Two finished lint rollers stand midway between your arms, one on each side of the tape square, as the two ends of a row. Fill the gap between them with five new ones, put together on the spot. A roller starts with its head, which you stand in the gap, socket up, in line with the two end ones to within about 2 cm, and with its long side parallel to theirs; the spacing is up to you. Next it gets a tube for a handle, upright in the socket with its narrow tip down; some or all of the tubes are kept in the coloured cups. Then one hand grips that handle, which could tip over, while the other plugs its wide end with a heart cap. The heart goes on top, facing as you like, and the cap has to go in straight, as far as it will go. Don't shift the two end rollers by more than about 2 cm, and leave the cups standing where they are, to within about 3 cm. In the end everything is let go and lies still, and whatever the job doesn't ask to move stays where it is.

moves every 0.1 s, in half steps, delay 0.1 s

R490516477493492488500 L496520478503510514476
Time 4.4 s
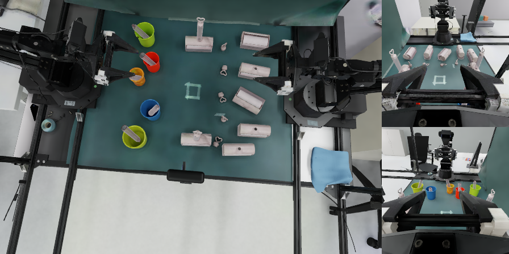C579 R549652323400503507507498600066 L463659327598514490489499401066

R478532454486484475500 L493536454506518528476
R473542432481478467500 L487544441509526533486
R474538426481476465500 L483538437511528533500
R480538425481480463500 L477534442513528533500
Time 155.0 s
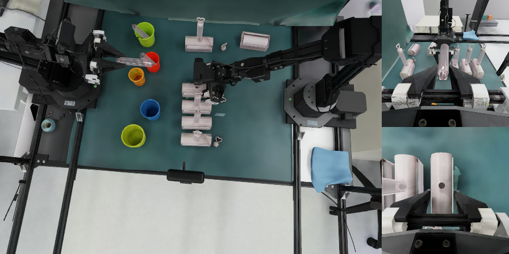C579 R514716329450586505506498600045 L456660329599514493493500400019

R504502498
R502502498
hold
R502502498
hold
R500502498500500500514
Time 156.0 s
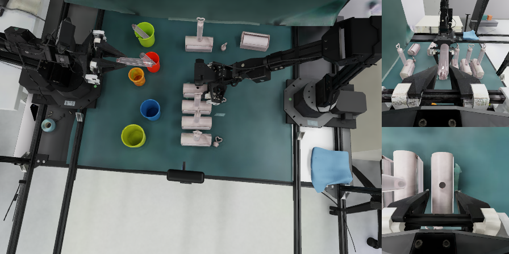C579 R514716328450587505506498600050 L456660329599514493493500400019

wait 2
R512476499 L525492484498508502490
R524452498 L550490468498514506490
R530428498 L567480457496518506490
R524442496 L552480466498514502490
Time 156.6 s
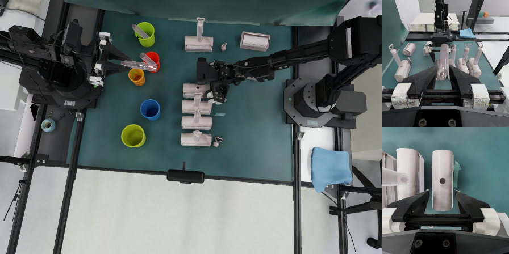C579 R518711328451587505506498600050 L462660325597519486486498401019

R518450497501500510500 L556478474498508498490
R514452497501500516500 L569476481498504496490
R510448497500500520500 L581476482492502495490
R504458498499500516500 L561476487490500495490
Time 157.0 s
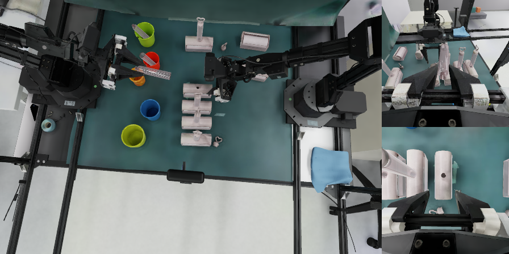C579 R521703327445583505506498600050 L473659321596520481480500402019

R504462498501500518500 L560482495489496493490
R506462500502500522500 L568484501493494492490
R504456498502500528500 L581486504495492490490
R502464500502500522500 L563482505495494490490
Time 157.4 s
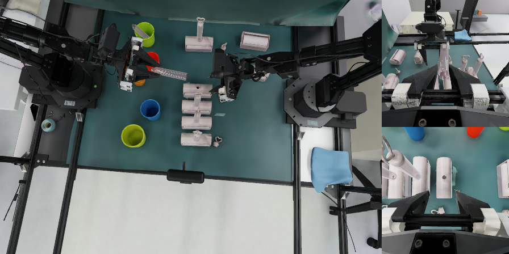C579 R522696327435576505507499600050 L485660321597519483484498401019

R502466500502500522500 L559490514497490490490
R504464500502500524500 L566496521501486490490
R506458502502500526500 L573502531503482492490
R504466502502500520500 L554494524501486492490
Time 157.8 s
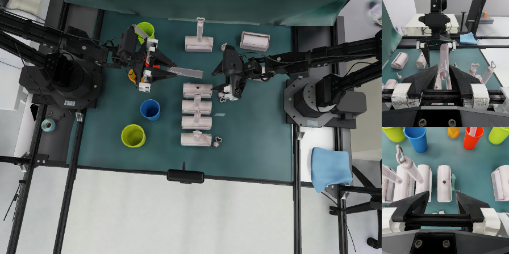C579 R523690327425566506507499600050 L497663323598517490490500401019

R504460502502502526500 L529486516499492492490
R504448504503502536500 L511480507499496492490
R506436502503502542500 L502478504500498494490
R510434497501500544500 L500476502500498494490
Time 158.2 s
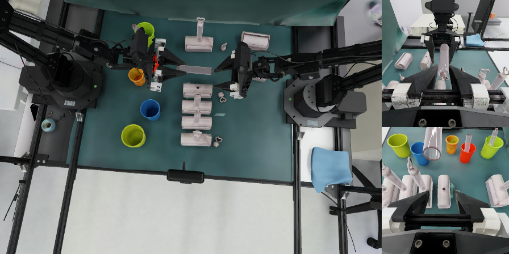C579 R524682327414550508509499600050 L500664325598517494494499400019

R510434493501498544500 L500478500500500494490
R508432493503498544500 L500476500500500494490
R508438493503498542500 L500478500500500494490
R506448496501500536500 L498480500
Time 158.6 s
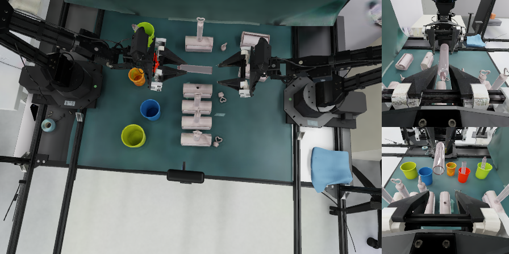C579 R526670325404526507508501600050 L501663325599516494494499400019

R504458498502500530500 L498490500
R502476500501500516500 L500492498
R502480500501500512500 L498496498
R504482500501500512500
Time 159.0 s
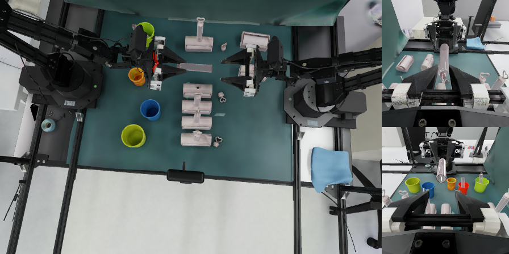C579 R527664325401512507508502600050 L500661325599514494494499400019

R504482502501502512500
R502482500501502512500
R502486502501502512500
R502486502503500510500
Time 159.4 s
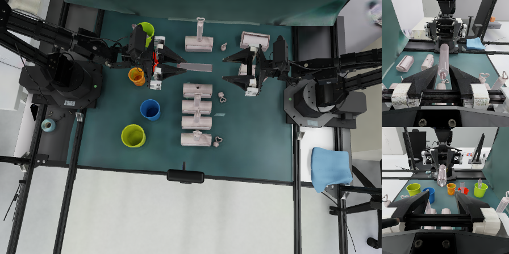C579 R528660325400504508508503600050 L500661325599514494494499400019

R504486502503500510500
R502494504500502506500
R500500504
R498504504
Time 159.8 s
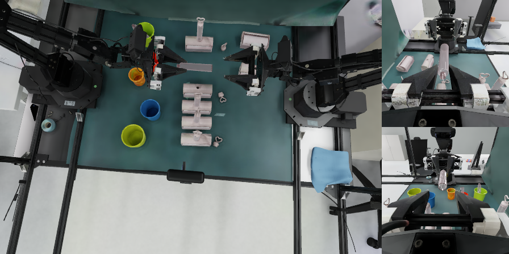C579 R529658325400500508508503600050 L500661325599514494494499400019

R496502502
R496504502
R496504502
R496504502
R496502502
hold
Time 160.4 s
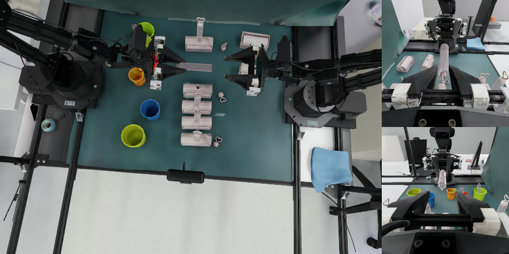C579 R529659325400500508508502600050 L500661325599514494494499400019

hold
hold
hold
R478500500502498502494
R460502499502496502494
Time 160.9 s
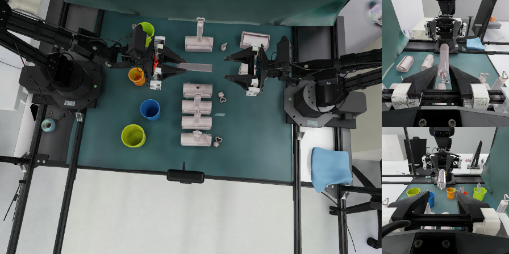C579 R528659325400500508508502600048 L500661325599514494494499400019

R452504500
R468498502
R474496504
R476494504
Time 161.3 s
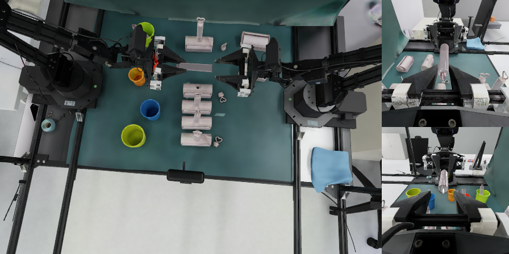C579 R521660324400500506506501600045 L500661325599514494494499400019

R476494504
R478494504
R480494504498498502500
R482494503
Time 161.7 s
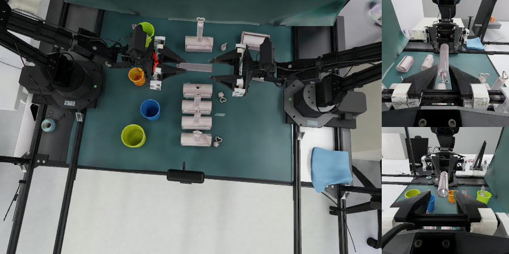C579 R517661324400500506506501600045 L500661325599514494494499400019

R482494505
R485492507
R490492505
R494492506
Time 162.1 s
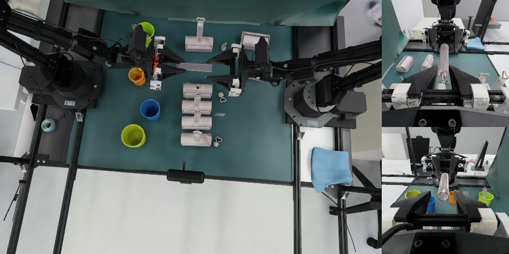C579 R515661324400500505505501600045 L500661325599514494494499400019

R498494504
R498492504
R498494504
R498492504
R498492504
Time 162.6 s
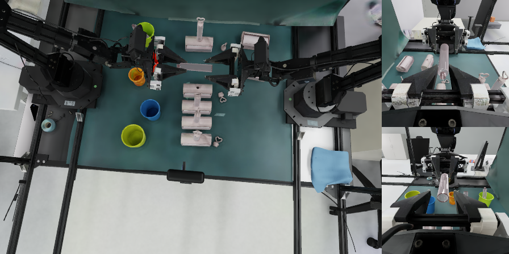C579 R514660325400500505505501600045 L500661325599514494494499400019

hold
R500496502
hold
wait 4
R500498500500500500460
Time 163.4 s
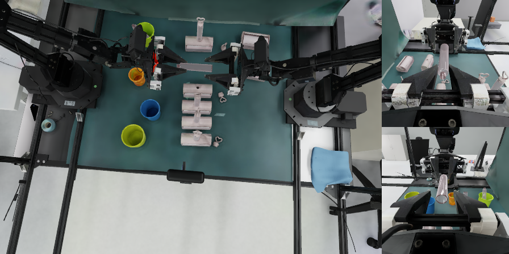C579 R514660325400500505505502600045 L500661325599514494494499400019

R502500500500500500460
R502500500500500500469
R500498500500500502481
R500498500500500502481
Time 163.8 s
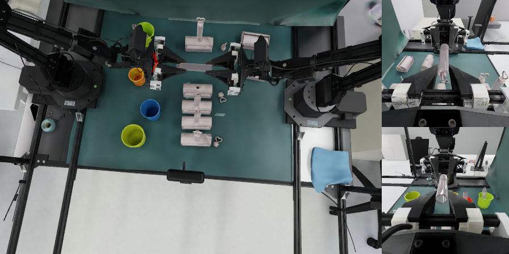C579 R514660325400500505505502600020 L500661325599514494494499400019

R500498500500500502481
hold
hold
L500504500
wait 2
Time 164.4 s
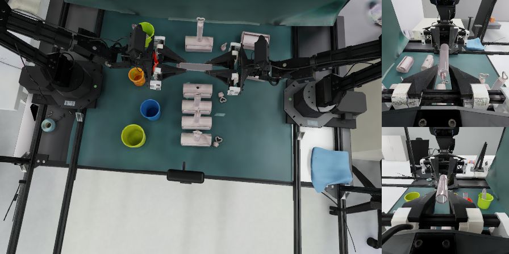C579 R514660325400499505505502600020 L500661325599514494494499400019

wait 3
L502502500500502500524
L502504500502500500524
L502502502502500500519
R502504500
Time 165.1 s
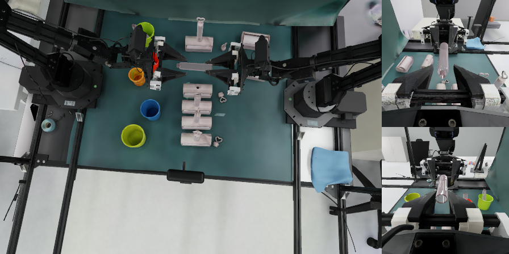C579 R514659325400498505505502600020 L500661325599514494494499400042

R502506500
R502504500
R502504500
R496512502499502486490 L470498504
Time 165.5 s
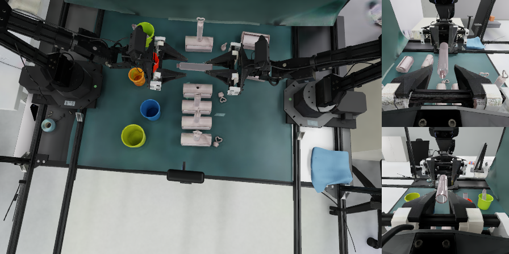C579 R514659325400499505505502600020 L500661325599514494493500400042

R488522503498502474490 L440496507
R486518501500500474490 L430490505
R486510501500500474490 L434510505500500502500
R488510501498500472490 L438538507501500508500
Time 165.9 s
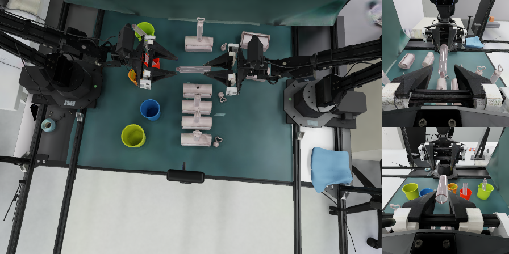C579 R513666326402516507507502600020 L490662326599514494494499400042

R490508501498500474490 L448546504503500508500
R496504500498500476490 L452550506503500508500
R500504500498500474490 L452558506503502508500
R500500500498502474490 L454558505501502508500
